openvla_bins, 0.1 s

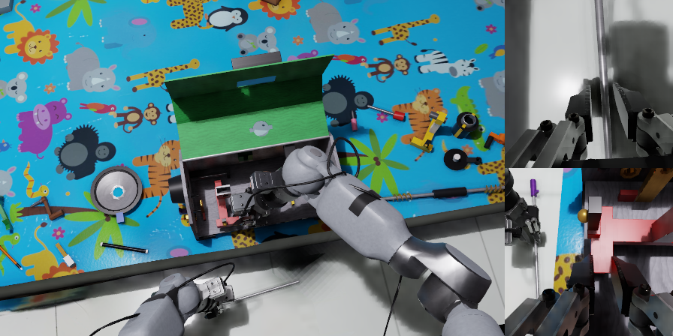R -41 129 1364, -49 40 78, -18 -92 35, 18. L -89 374 1543, 24 27 93, 29 90 -34, 20. Camera 1605, 0 -36 -93

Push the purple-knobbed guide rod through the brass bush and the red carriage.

128 128 128 128 128 128 0 128 129 130 128 128 128 51
